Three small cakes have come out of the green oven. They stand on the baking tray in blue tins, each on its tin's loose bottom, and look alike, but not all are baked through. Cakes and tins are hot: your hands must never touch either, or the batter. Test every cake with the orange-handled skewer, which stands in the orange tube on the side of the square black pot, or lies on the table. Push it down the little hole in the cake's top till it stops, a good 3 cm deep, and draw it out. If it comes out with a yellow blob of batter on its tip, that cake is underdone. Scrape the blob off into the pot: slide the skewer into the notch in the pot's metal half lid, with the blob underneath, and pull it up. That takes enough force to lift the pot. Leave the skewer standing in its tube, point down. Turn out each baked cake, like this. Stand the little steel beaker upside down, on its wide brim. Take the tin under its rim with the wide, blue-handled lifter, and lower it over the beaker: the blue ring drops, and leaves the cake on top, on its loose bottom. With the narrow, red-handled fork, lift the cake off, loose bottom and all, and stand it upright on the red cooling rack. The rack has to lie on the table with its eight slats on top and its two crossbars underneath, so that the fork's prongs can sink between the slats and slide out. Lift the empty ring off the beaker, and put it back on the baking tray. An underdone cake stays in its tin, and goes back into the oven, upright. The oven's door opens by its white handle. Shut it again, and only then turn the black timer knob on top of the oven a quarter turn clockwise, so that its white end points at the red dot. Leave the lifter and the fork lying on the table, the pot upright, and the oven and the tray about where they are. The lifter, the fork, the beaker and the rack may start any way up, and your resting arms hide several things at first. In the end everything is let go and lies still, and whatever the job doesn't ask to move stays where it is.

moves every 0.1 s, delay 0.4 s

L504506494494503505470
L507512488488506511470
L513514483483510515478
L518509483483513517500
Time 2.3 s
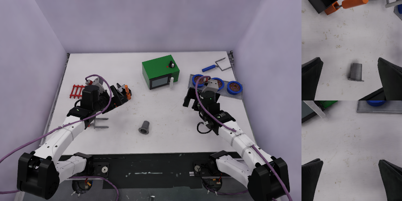C559 R558702373497550586596524489092 L461699372541556572577436505093

L519506482484514518500
L519507481483514519500
L518508479482514519500
L518508479481515519500
L517508479481515519500
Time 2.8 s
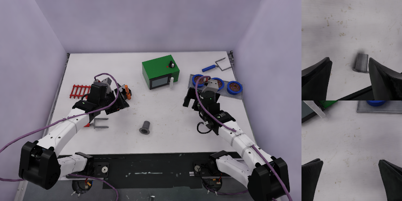C559 R558702373497550586596524489092 L466704368539572557585447508063

L517507478481515519500
L516507477481515519500
L515506476481515519500
L514505475480515519500
L514505475480515519500
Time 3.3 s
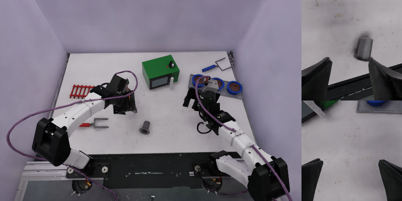C559 R558702373497550586596524489092 L476708362531590532595467501063

L516505475479516519500
L516506475479515518500
L509502478483512514500
L505504482486509511500
L501503485489506509500
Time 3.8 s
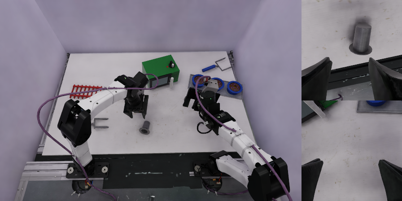C559 R558702373497550586596524489092 L487712356513599504598488487063

L504504491490505506500
L504503491492504505500
L502503490492504504500
L500501490493503503500
L501501490493503502500
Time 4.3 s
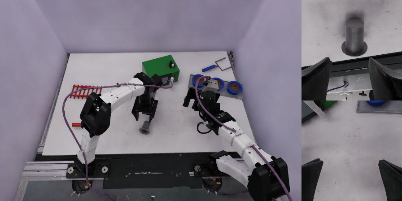C559 R558702373497550586596524489092 L492716354501600491598497479063

L501503490493503502500
L502503490492503502500
L502503491492503502500
L502500491493503501500
L501497490494502501500
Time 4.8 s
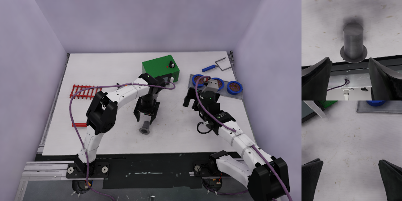C559 R558702373497550586596524489092 L492720354497599486597500477063

L500494490495502501500
L500493491495502501500
L500493491495502501500
L500494491495502501500
L500494491495502501500
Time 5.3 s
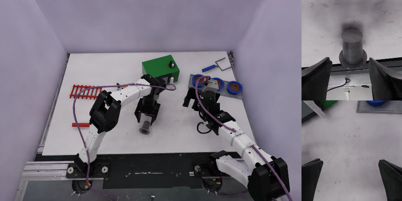C559 R558702373497550586596524489092 L493723354495598483597500476063

L500494490495502501500
L500494491496501501500
L500494491496501500500
L500494491496501500500
L500494491496501500500
L500494491496501500500
L500494491496501501500
L499494491496501501500
L499495493497502501500
L500496496
L500496497
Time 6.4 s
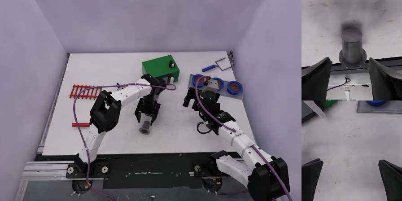C559 R558702373497550586596524489092 L493723353496598482597500476063

L500496497
L501496497
L501497497
L501497497
L501497498
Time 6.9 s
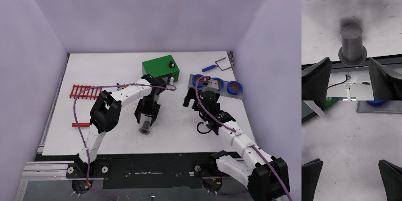C559 R558702373497550586596524489092 L493722352495598480597500475063

L501497498
L500497498
L500497497
L500497497
L502502498495498500500
L503508498492495499500
L503514499491495500500
L501518499491495501500
L500516501492497501500
L499513504494498500500
L500511504495498500500
L499511503495499500500
L499508503496499500500
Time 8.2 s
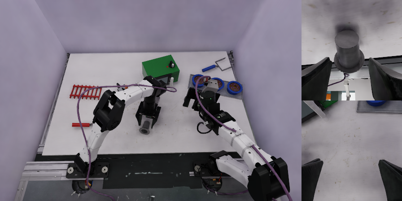C559 R558702373497550586596524489092 L494728350494596472597499477063

L499505503497499500500
L499501503498499499460
L500499503499499499460
L500499503499499499460
L499499503499499499464
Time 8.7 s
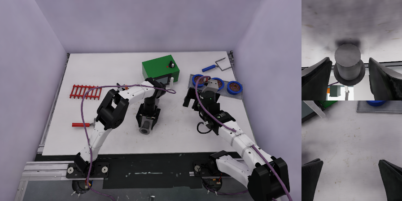C559 R558702373497551586596524489092 L494732351493594467597499477063

L499499503499499499464
L499499503499499499464
L496485499504499501490
L492472496508499502490
L491459495512499501490
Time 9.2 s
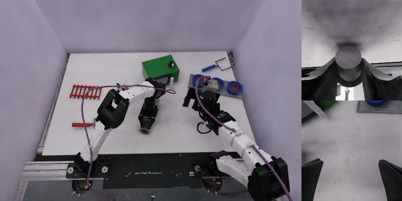C559 R558702373497551586596524489092 L494732351493594467597499477037

L489446495515499501490
L500451502519500495490
L508464507521501491490
L510480509523503490490
L514489513525504488490
L516490515527505486490
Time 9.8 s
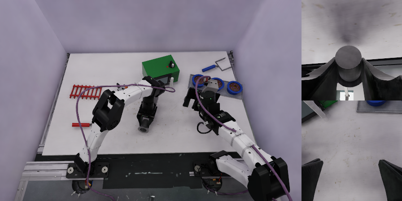C559 R558702373497551586596524489092 L492725351495597476597500478037

L519486517529506483490
L520482518531506482490
L520481519532506482490
L522480520533506481490
L523480521533506481490
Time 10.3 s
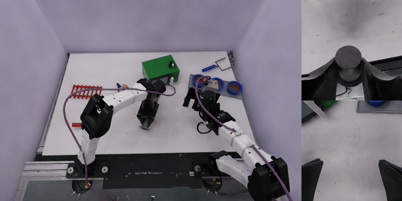C559 R558702373497551586596524489092 L495720352505600498596494472037

L524479523534506480490
L525476524535506479490
L526474524535506479490
L527470524536506478490
L528467525536505477490
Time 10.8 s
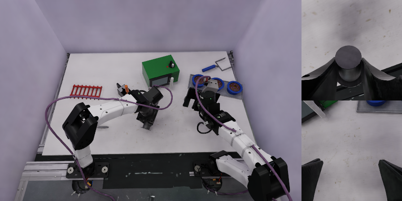C559 R558702373497551586596524489092 L497720352522595524592489462037

L528465525537505476490
L528461525537505475490
L529458525537504474490
L529458524537505473490
L529458523538505473490
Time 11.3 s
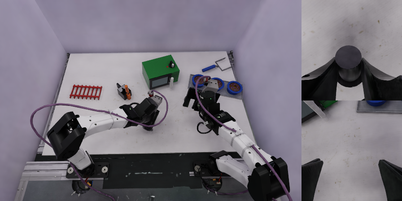C559 R558702373497551586596524489092 L500721353539580546585488449037

L528459521537506473490
L528458519537506473490
L527463518532505475490
L523468516528503478490
L520466514522502480490
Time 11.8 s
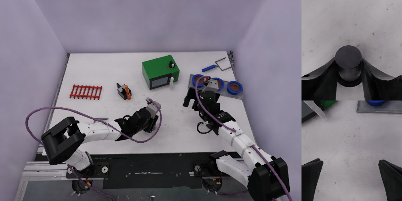C559 R558702373497551586596524489092 L504723356557554562576493436037

L518464513519501481490
L515466510515500483490
L512471508513500485490
L510476506511499487490
L509478506510499487490
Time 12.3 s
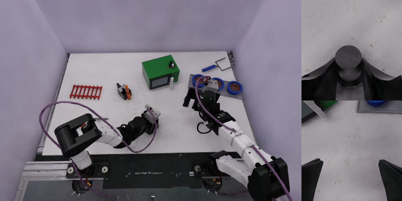C559 R558702373497551586596524489092 L508725359566535566571498430038

L509478505510499488490
L508476505509499488490
L506476504508499489490
L505476503507499490490
L505475503507499491490
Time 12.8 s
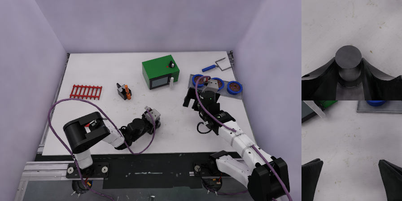C559 R558702373497551586596524489092 L510725360568527568571499429038

L505475503507499491490
L505475504507499491490
L505476503506499491490
L505476503506499491490
L505476503506499490490
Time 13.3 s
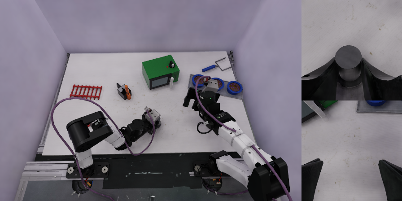C559 R558702373497551586596524489092 L510725360569525568570499429037

L505476503506499490490
L505475503506499490490
L505476503506499491490
L505476504506499491490
L505476504506499491490
L505476504506499491490
L505476504506499491490
L505476504506499491490
L505476504506499491490
L505476503506499491490
L506476503506499491490
L505477503506499491490
L505479503505499492490
L504480503505499492490
L504481503505499493490
L504481503505499493490
L504482503505499493490
L504482503505499493490
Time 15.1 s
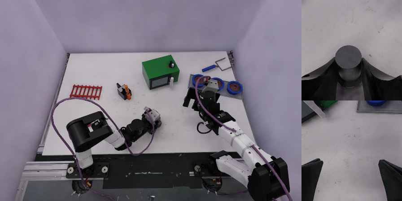C559 R558702373497551586596524489092 L511724360569523568570499429037

L504482503504499493490
L504483502504499494490
L503483502504499494490
L503484502504499494490
L503484502504499494490
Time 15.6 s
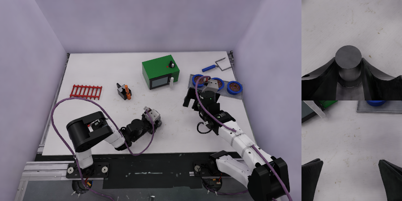C559 R558702373497551586596524489092 L511723360570522568570499429037

L503484502504499494490
L503484502504499494490
L503484502504499494490
L503484502504499494490
L503486502503499495490
L502489502503499496490
L501492502502499497490
L501493501
L501495501
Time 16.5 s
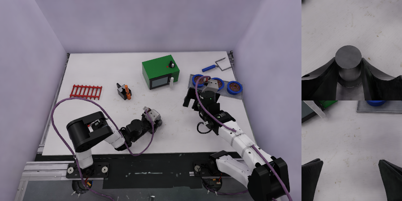C559 R558702373497551586596524489092 L511722361570519569570498429037

L501496501
L501496501
L500497501
L500497501
L500497501
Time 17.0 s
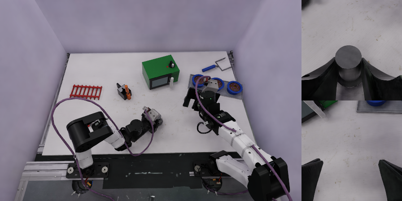C559 R558702373497551586596524489092 L512720361570517570571498429037

L501497501
L501497501
L501497501
L501497501
L500497501
L500497501
R485497504500495497460 L502500502501500498490
R471495507499490495460 L504503503503499497490
R458494509498486493464 L504509503502499497490
R452488511499483493490 L504516503
R453484511500483494494 L503514502501500500490
R454486509499483494500 L503510502
R453488508498483494500 L503504501
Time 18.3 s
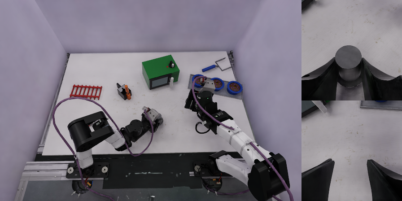C559 R553704373494554584597521493052 L512720361570514570571497430037

R451489507498482495500 L503501501501500499490
R451489507498481495500 L502500501500500500526
R451489506498481495500 L502500501500500500526
R451489506498481495500 L502500501500500500524
R450489506498481495500 L501503500
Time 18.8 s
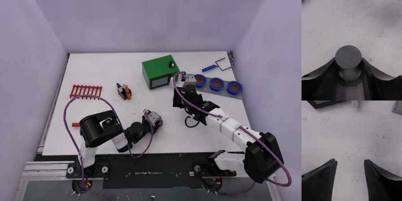C559 R536703377481558579598514513045 L512726361570514570571498430037

R451490505498481495500 L495498494
R452491505498481494500 L489492488498501503500
R452491503498481494500 L484485483498501503500
R452492503498480494500 L481481482497501504500
R452492502497480494500 L486494487496500506500
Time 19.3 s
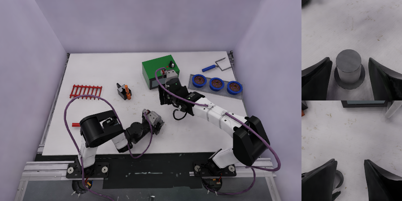C559 R519701380469563571594509533045 L513724362570511571571497430062

R453493502497480494500 L489511492495500508500
R453493501496481494500 L492525495494500510500
R454494499496481494500 L493530496493500511500
R457495502497483495500 L494527496494500510500
R461496505498485497500 L494525497494500509500
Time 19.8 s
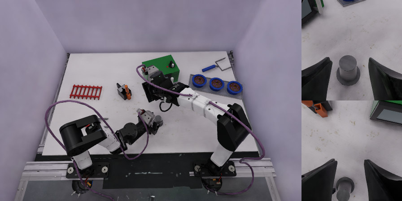C559 R502700384459568561585504552045 L510711357571504570570495429062

R473497503499490498500 L495523497495500508500
R478498504500492499500 L495522497495500508500
R480499504500494499500 L495522497495500507500
R478498506501494500500 L495522497495500507500
R482497504501495501500 L495522497495500508500
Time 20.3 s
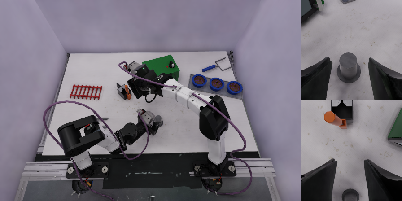C559 R486699389453572551575502566045 L509712357571507570571496429062

R486499501500496501500 L495522497495500507500
R487498501500496501500 L495522497495500507500
R486498503501496501500 L495522497495500507500
R486499503501496501500 L495522497495500507500
R487500502501496501500 L495522497495500507500
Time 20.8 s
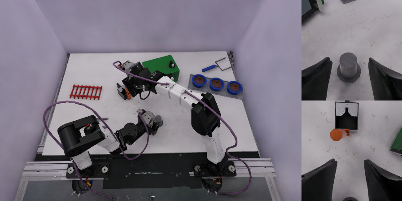C559 R480701392452573549572501569045 L509712357571507570571496429062

R486499502501497501500 L495521497495500507500
R486497502501497502500 L496518497496500506500
R488494501501497502500 L498511498497500504500
R490493499501497502500 L499506499
R491491499502497502500 L500504499
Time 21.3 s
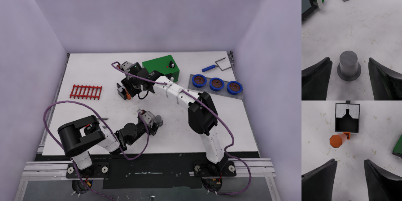C559 R479704393453574548572501570045 L508714357571509570571497429062

R491491499502497502500 L500503499
R491491499502497502500
R491491499502497502500
R491491499501497502500
R491492499501497502500
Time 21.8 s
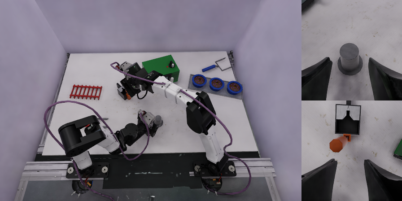C559 R478705394453574548571501570045 L507717356570514570571498429062

R494494499
R497499499
hold
hold
hold
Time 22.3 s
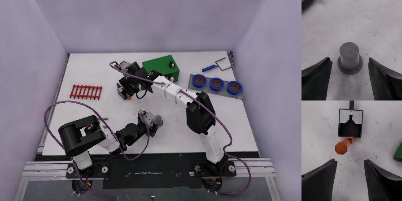C559 R476703394451572548570501571045 L507718356570514570571498429062

hold
hold
hold
hold
hold
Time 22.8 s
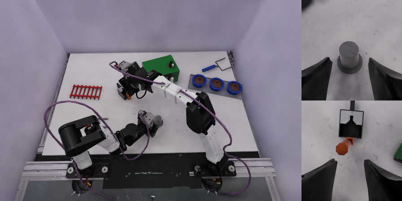C559 R475703394450572548570501572045 L507718356570515570571498429062

hold
hold
hold
R492500509507502500500 L488497498500501501524
R483501519513504499500 L475494495499503503524
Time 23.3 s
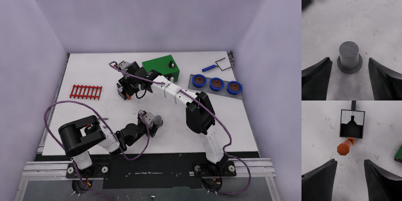C559 R475703394450573547569501572045 L507718356570515570571498429062

R479505520512504499500 L462492492499503503517
R479507520510503500500 L458489493499504503500
R487507520507503501500 L459494494498505504500
R493505521505503502500 L460502493497506506500
R497500518505503502500 L461507493496507507500
R500496515504503502500 L461510493496508507500
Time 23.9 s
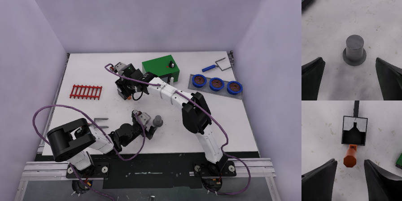C559 R470706395451571550569497573045 L500715355570516570571497429086

R502494511504503502460 L463511495496509507500
R502493511504503502460 L464512495496510506500
R502494510503503501470 L467508499497511506500
R502495509503503501486 L469504502499512505500
R502495508503503501486 L470504506499512504500
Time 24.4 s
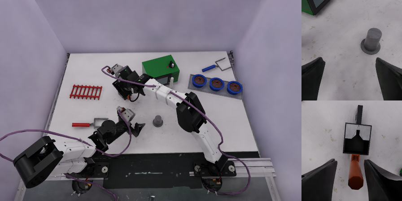C559 R467710397451571551568495573038 L484709356570515570571496430086

R503496508502503501486 L472501510500512504500
R508493503499503498490 L473498512501512503500
R512490499497503495490 L473495514503512503500
R510482499497503495490 L474494517505511503500
R509478500498503496490 L475495520507510503500
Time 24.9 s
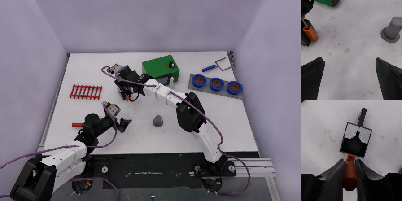C559 R467710397451570551568495573015 L467710361569519569571497430086

R509471500500503498490 L480496522507509503500
R509467499501503500490 L482496524508507502500
R508468499502503501490 L487493522509506502500
R512468504504505505490 L487497528509505502500
R515468509506507507490 L486501533508504502500
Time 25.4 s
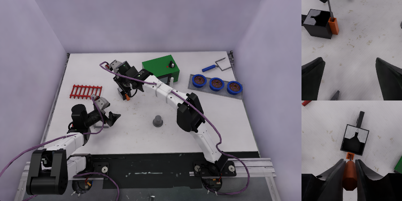C559 R467702397452572551568495573015 L453712370570522568570497429086

R528471510506509507490 L489511537503503502500
R536466512507512509490 L492518537500502501500
R532465514507512509490 L497510525
R536467518507513509490 L502509521502502500500
R539474517506514508490 L506508519502502500500
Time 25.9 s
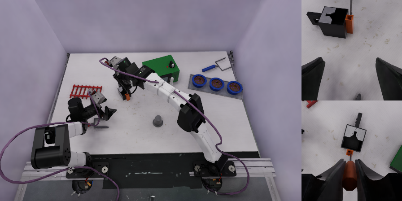C559 R468697396452571551568495573016 L447716380571523567569498428086

R548485512503515505490 L512507525502502500500
R553485512503516504490 L517507527
R554481514504516505490 L512501521503501500500
R553481513504516505490 L505497514503500500500
R553482512504516505490 L499495508503499500500
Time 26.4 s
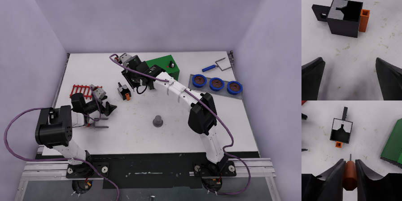C559 R480693397454569556574496567016 L446723388571526566569495427086

R552484511504516505490 L499495506
R552486510504515505490 L499495506
R552487509504515504490 L500495505
R552487509504515504490 L500495504
R551487509504515504490 L500495504
